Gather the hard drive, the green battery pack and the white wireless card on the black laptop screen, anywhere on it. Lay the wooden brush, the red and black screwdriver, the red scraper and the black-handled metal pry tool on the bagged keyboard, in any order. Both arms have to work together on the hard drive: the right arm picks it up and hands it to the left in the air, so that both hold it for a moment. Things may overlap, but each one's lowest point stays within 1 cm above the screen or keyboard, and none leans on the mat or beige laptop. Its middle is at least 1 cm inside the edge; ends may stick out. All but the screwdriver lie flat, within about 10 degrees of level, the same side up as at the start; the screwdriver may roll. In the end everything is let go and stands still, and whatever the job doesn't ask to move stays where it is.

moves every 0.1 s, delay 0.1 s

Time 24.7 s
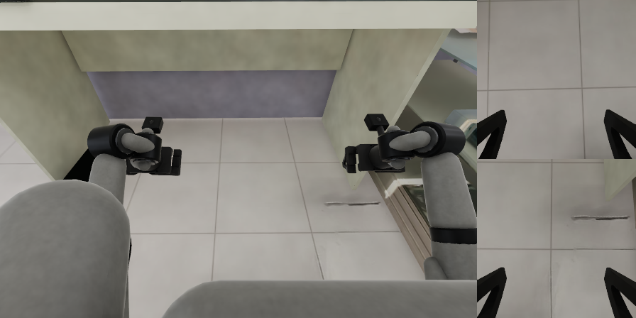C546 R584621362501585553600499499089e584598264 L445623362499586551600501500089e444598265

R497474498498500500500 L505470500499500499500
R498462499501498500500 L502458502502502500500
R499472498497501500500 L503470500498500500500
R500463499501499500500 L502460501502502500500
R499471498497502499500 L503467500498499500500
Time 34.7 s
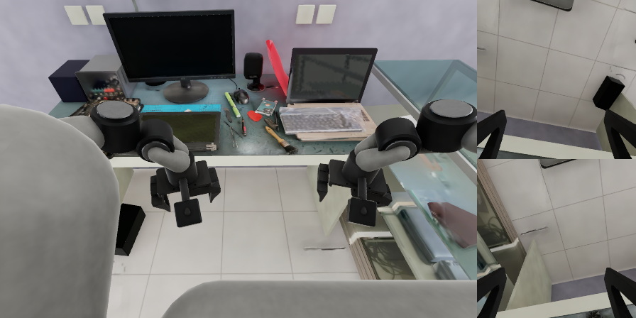C546 R558611327500600500404500526089e619533268 L473612327501600499403500474089e412532270

hold
B505500499
B510500499
B515500500
B518499500
B520499500
B520499500
B520499500
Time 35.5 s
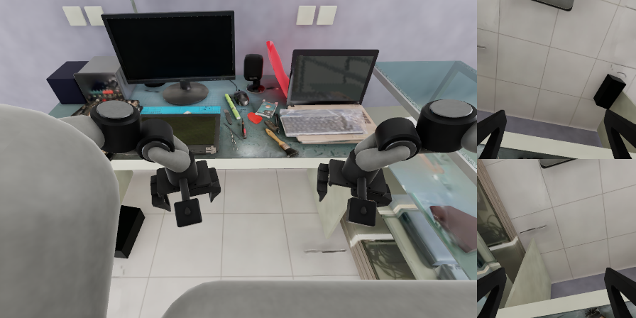C546 R559615328500600500403500525089e620536269 L474616327501600499404500473089e414536268

B520499500
B520499500
B519499500
B519499500
B519499500
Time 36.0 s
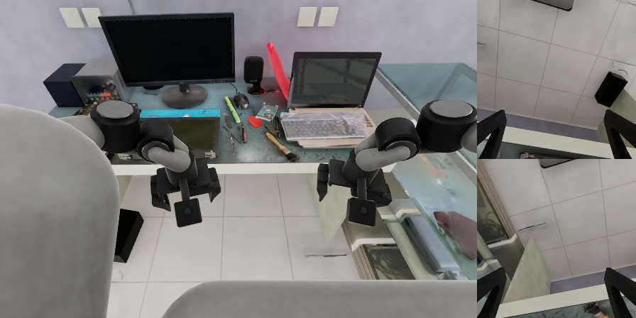C546 R557617329500600500404500527089e617538270 L472617329501600499403500474089e410538272

B520499500
B520499500
B520498500
B520498500
B520498500
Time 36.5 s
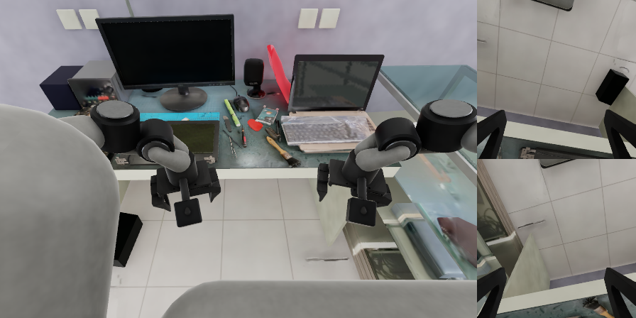C545 R561614328500600500403500526089e622536269 L476615328501600499404500474089e415535270

B520499500
B520499500
B519499500
B519499500
B519499500
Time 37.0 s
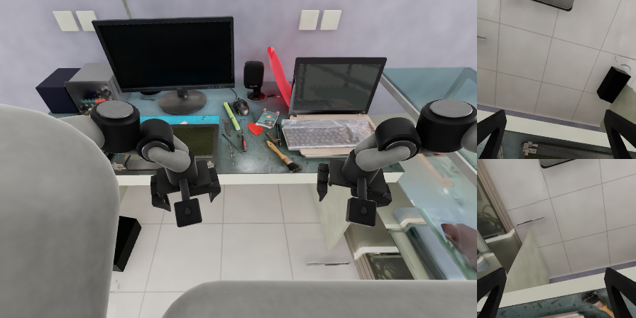C546 R559615326500600500403500525089e620536267 L473615325501600499404500473089e413536267

B520499500
B520499500
B520498500
B520498500
B520498500
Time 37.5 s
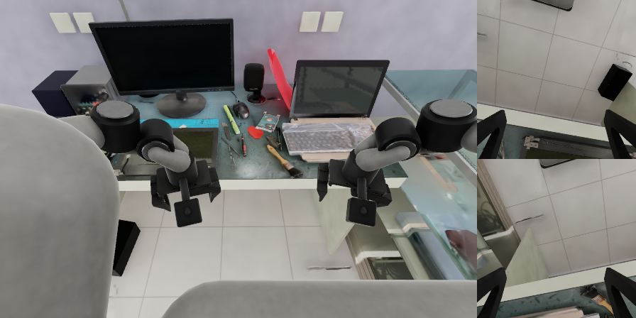C546 R558615326500600500404500526089e619536267 L473615326501600499403500474089e412536268

B520499500
B520499500
B520499500
B519499500
B519499500
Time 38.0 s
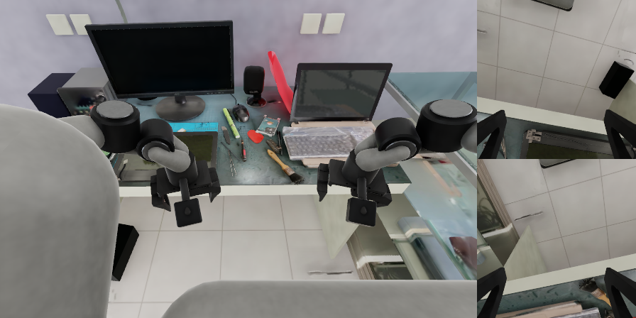C545 R557611329500600500403500525089e618532271 L471611327501600499404500473089e411532269

B519499500
B520499500
B520498500
B520498500
B520498500
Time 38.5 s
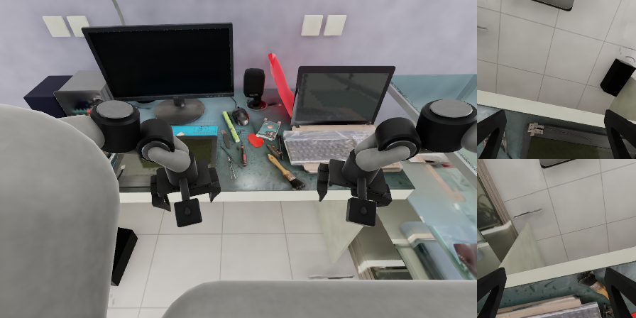C545 R559614328500600500403500526089e620536269 L474615327501600499404500473089e414535269

B520499500
B519499500
B519499500
B519499500
B520499500
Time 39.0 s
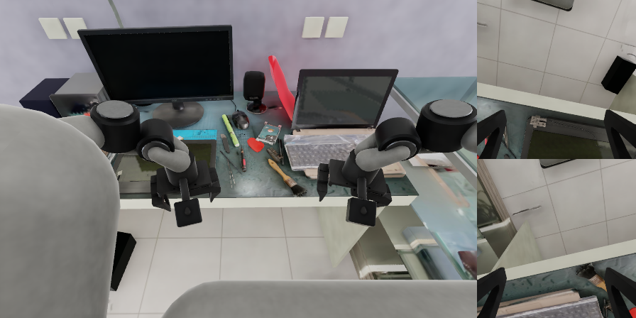C547 R560615324500600500403500526089e620536266 L474615324501600499403500474089e414536267

B520499500
B520499500
B520498500
B520498500
B520498500
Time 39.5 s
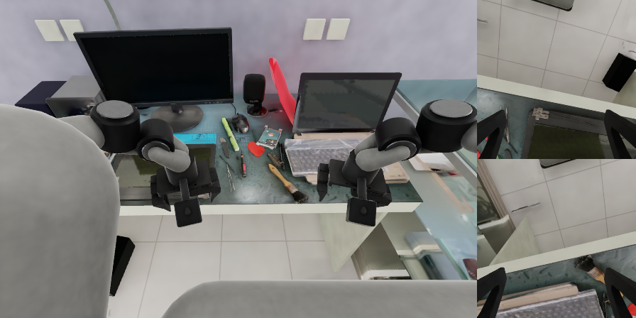C546 R559615324500600500403500526089e620537265 L474616324501600499403500474089e413536266

B520499500
B519499500
B519499500
B519499500
B520499500
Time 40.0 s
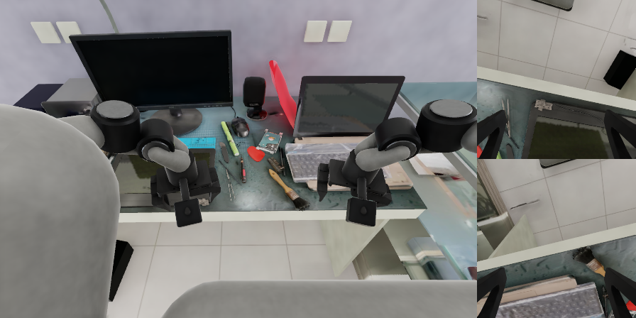C546 R559612327500600500404500527089e619533267 L474612327501600499403500475089e413533270

B520499500
B520499500
B520498500
B520498500
B520498500
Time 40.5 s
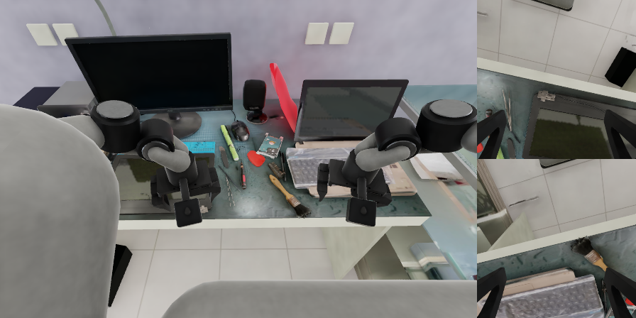C546 R557614325500600500404500528089e616536265 L472615326501600499403500475089e410535269

B520499500
B519499500
B519499500
B519499500
B519499500
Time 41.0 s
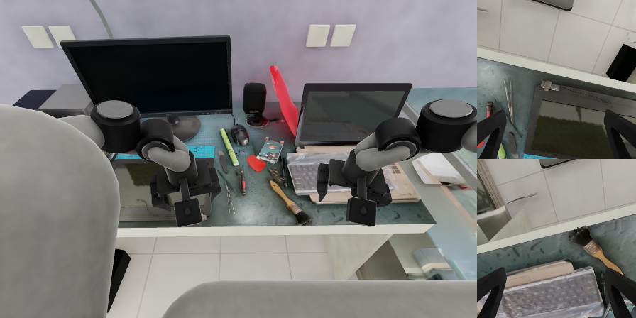C546 R558612327500600500404500526089e619534268 L473613327501600499403500474089e412534269

B520499500
B520498500
B520498500
B520498500
B520499500
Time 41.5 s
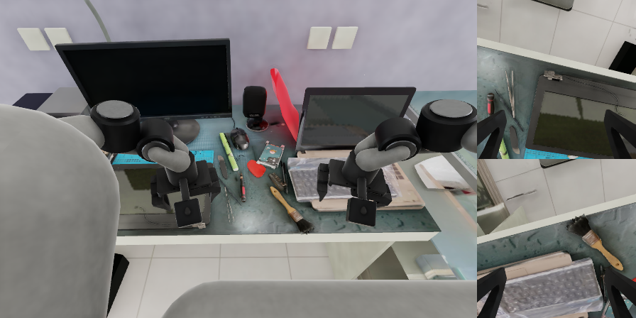C545 R563613329500600500403500526089e624534270 L478613329501600499404500474089e417534271

B520499500
B520499500
B519499500
B519499500
B519499500
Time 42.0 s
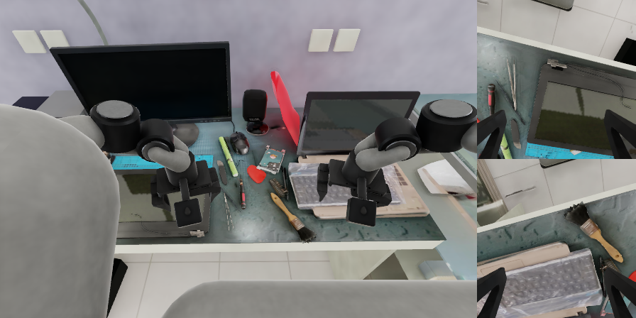C545 R559615328500600500403500525089e620537269 L474616326501600499404500473089e413537268

B520499500
B520498500
B520498500
B520498500
B520499500
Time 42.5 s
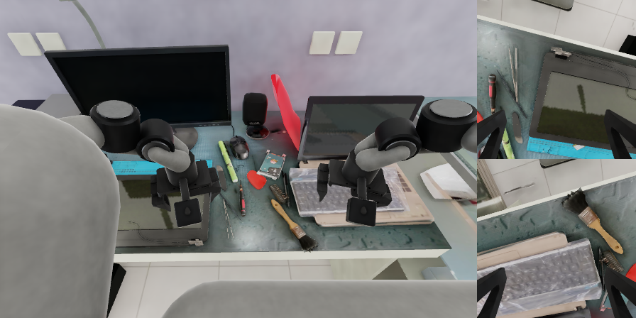C546 R558618329500600500404500527089e618540270 L473619330501600499403500475089e411539272

B520499500
B519499500
B519499500
B519499500
B520499500
